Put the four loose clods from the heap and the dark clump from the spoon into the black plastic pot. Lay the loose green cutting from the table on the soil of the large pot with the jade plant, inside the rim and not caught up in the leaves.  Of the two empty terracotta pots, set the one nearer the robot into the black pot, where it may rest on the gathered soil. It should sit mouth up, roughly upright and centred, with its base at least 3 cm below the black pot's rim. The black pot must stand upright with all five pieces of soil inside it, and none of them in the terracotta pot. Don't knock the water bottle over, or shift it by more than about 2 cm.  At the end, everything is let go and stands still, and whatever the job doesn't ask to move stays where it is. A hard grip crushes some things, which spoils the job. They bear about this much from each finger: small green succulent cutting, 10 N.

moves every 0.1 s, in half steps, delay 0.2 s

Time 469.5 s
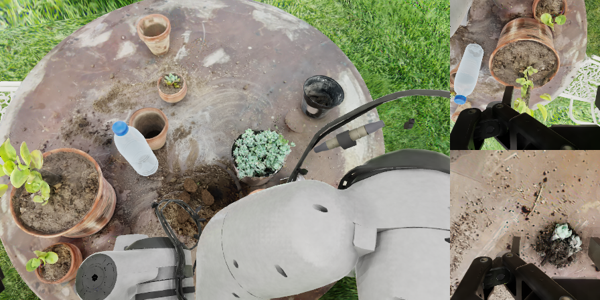C565 R454712256503600501431502427073e544573259 L411616254484588545407501464089e478573120

R497502497499500504491
hold
hold
R503502499
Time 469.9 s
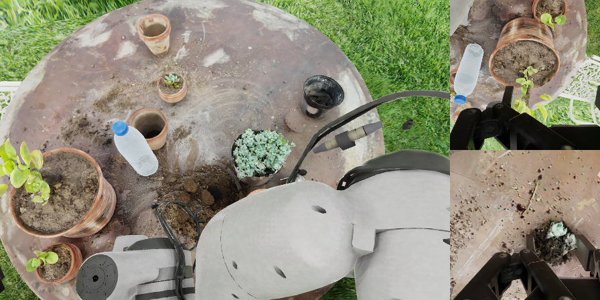C565 R452712256501600500431501428051e544573259 L411616254484588545407501464089e478573120

R504502499
R504502499
R504502499
R504502499
R504460499
R504418499
R504418499
R511428497
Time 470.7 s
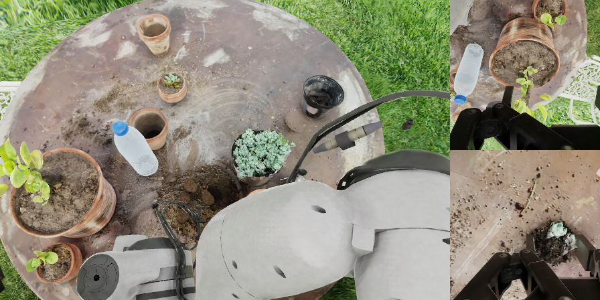C565 R452711256500600500431500428051e544573259 L411616254484588545407501464089e478573120

R521452499500500494500
R527472496499498491500
R527480496497498491500
R524482497496500492500
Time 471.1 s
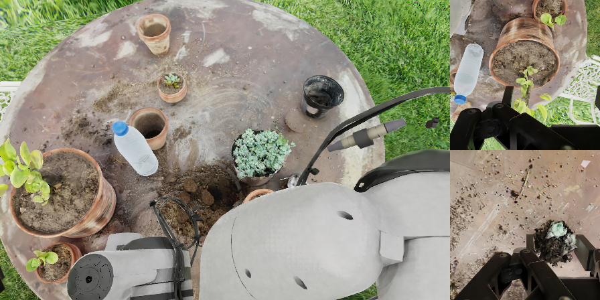C565 R450704256497600501431499428051e547569257 L411616254484588545407501464089e478573120

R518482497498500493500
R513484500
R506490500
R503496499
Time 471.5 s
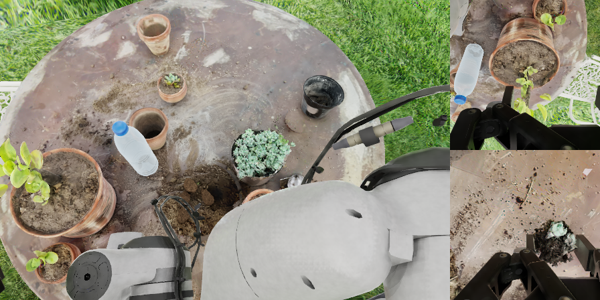C565 R452703256500600500430500428051e548568257 L411616254484588545407501464089e478573120

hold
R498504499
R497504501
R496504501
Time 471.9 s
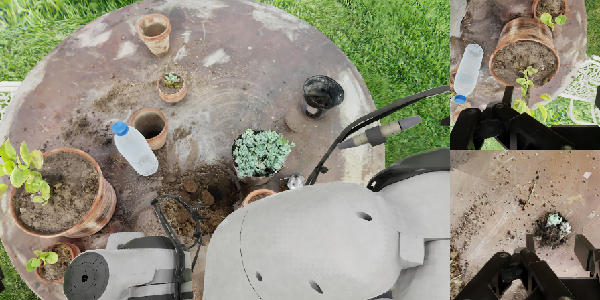C565 R453701256501600500431501428050e549567256 L411616254484588545407501464089e478573120

R496504501
R496504501
R496504501
R496504501
R496504501
R492520497499494502539
R489534496500490500539
R487542496499488502537
R482544498501492503528
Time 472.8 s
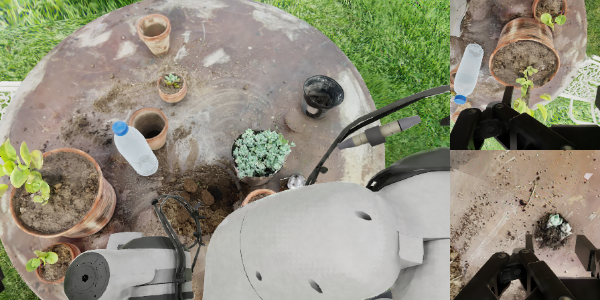C565 R453702255501600500431501427057e548568257 L411616254484588545407501464089e478573120

R479540501503494505519
R478534503503496505511
R477530505503496505500
R477522505505498504500
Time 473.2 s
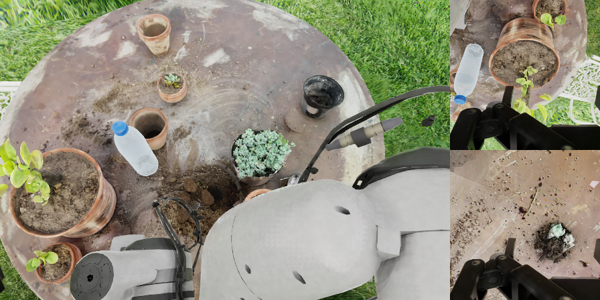C565 R454707254503600499434501425088e546570258 L411616254484588545407501464089e478573120

R477520505505498504500
R477522505504498506500
R480522504504498506500
R481520506504498506500
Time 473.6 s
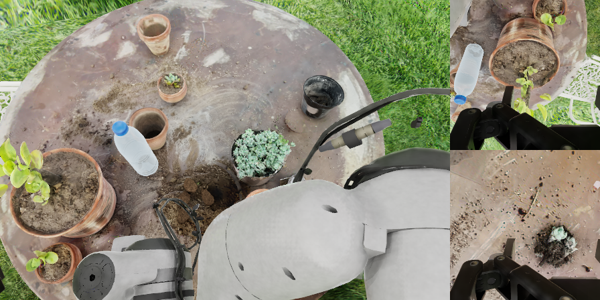C565 R454710254503600499434501425089e545572259 L411616254484588545407501464089e478573120

R481516506504500506500
R479512506504500506500
R480510504504500506500
R480508504505500504500
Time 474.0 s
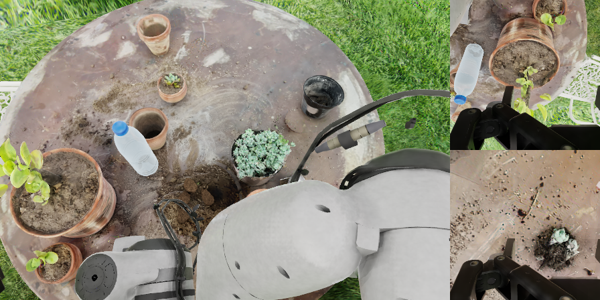C565 R454711254503600498434501425089e544573259 L411616254484588545407501464089e478573120

R480508504505500504500
R484508503
R489506503
R495504503
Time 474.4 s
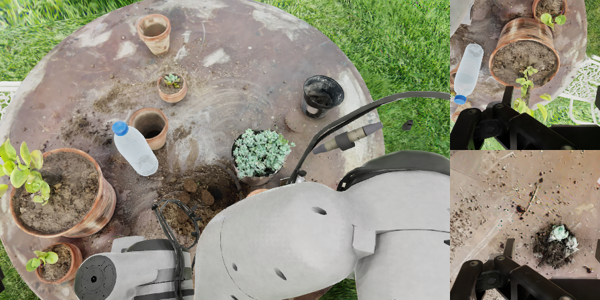C565 R453712255502600500435501424089e544573259 L411616254484588545407501464089e478573120

hold
hold
hold
hold
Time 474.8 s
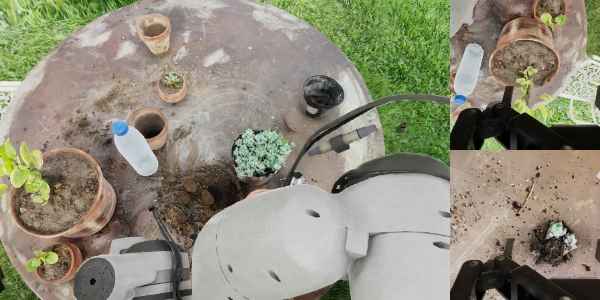C565 R451713255501600501434501425089e543574258 L411616254484588545407501464089e478573120

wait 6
R503496499
R503494499
R503494499500500500461
R503494499500500500461
R503494499500500500463
R503494499500500500473
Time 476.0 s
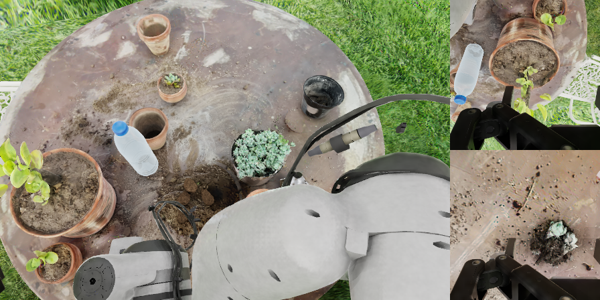C565 R451713255501600501434501425082e543574258 L411616254484588545407501464089e478573120

R503494499500500500482
R503494499500500500491
R503496499
R503496497
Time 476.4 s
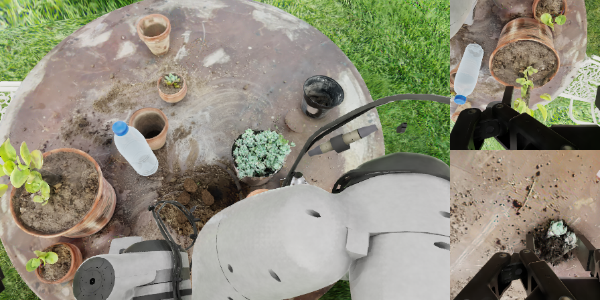C565 R451713255501600501434501425051e543574258 L411616254484588545407501464089e478573120

R503496497
R503496497
R504498499
R504498499
R504500499
R504480499
R504462499
R504440499
R506426500
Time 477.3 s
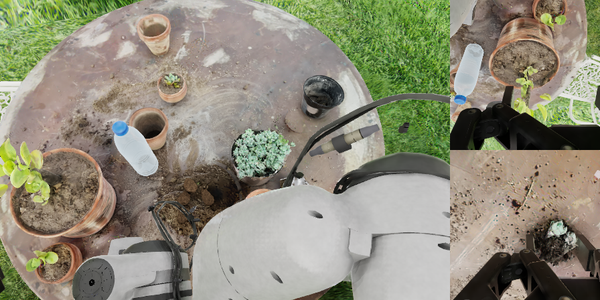C565 R451711255500600501434501424051e543573258 L411616254484588545407501464089e478573120

R510442501
R510464501
R512486502
R511500499497496497500
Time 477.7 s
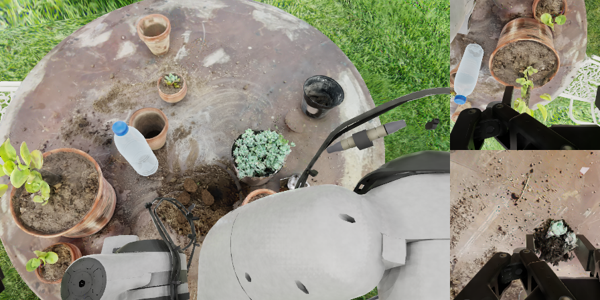C565 R450702255499600502433501426051e547569256 L411616254484588545407501464089e478573120

R508504501497496497500
R504502499497496497500
hold
hold
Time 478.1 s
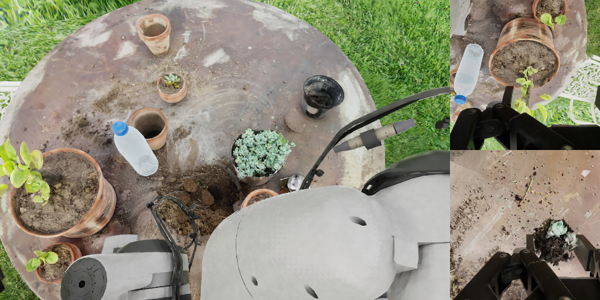C565 R452702255500600501434501425051e548568256 L411616254484588545407501464089e478573120

hold
hold
R496498501
R495498503
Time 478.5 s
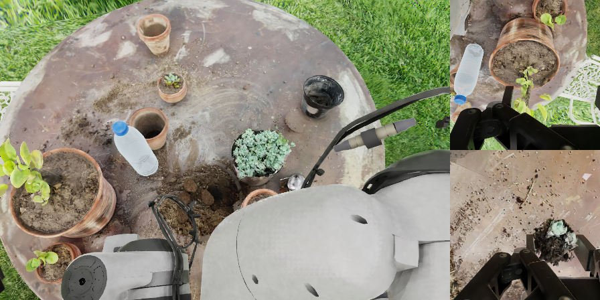C565 R452702255501600501435501424051e548568256 L411616254484588545407501464089e478573120

R495498503
R496500501
hold
hold
hold
